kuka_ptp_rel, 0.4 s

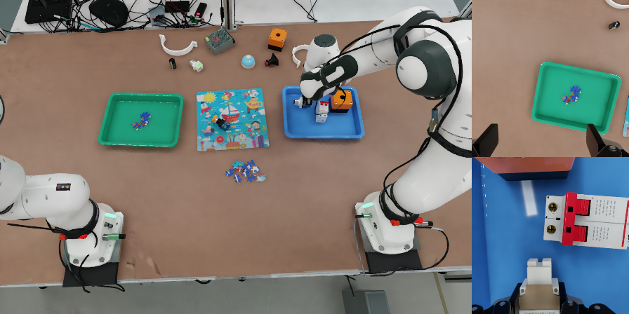R joints 24 23 0 -131 -4 154 123, 485 -304 33, 1 -2 -100, -100 8 -1, 39. L joints 3 -3 -9 -91 2 87 -12, 530 491 506, 0 4 -100, 10 -99 -4, 90. Camera -233 9 1076, 41 0 -91, -4 -100 -1

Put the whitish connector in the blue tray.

R: PTP_REL {A1 0.05, A2 1.35, A3 -0.06, A4 0.58, A5 -0.22, A6 0.30, A7 0.15}
R: GRIP(27.0)
